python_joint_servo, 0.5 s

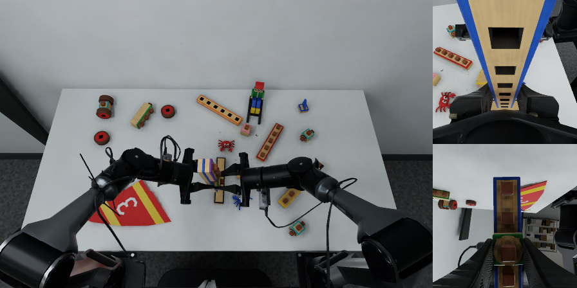R joints 26 89 -41 84 50 49, 222 -6 156, 6 87 -48, -99 1 -10, 30. L joints -23 81 -46 -68 52 -67, 221 26 172, 4 -80 -60, -100 3 -9, 31. Camera -4 14 884, 42 -1 -91, 1 -100 1
right.servo_j([0.449, 1.548, -0.711, 1.464, 0.874, 0.862])
right.gripper.move(0.030)
left.servo_j([-0.402, 1.411, -0.799, -1.179, 0.907, -1.161])
left.gripper.move(0.031)

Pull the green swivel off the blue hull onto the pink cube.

right.servo_j([0.392, 1.534, -0.686, 1.430, 0.870, 0.856])
right.gripper.move(0.016)
left.servo_j([-0.357, 1.409, -0.767, -1.109, 0.886, -1.164])
left.gripper.move(0.016)
